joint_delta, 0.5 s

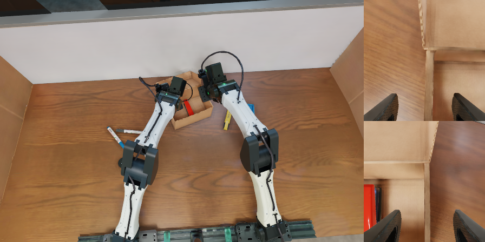R joints 15 141 129 -45 -2 -4, 588 -94 108, 51 16 -85, 31 -95 1, 47. L joints -23 140 124 -52 -18 -38, 538 88 84, 44 16 -88, 34 -94 0, 46. Camera 69 44 940, 42 -2 -91, -7 -100 -1

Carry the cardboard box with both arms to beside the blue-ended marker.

R499542510506498500453 L502510482512508514455
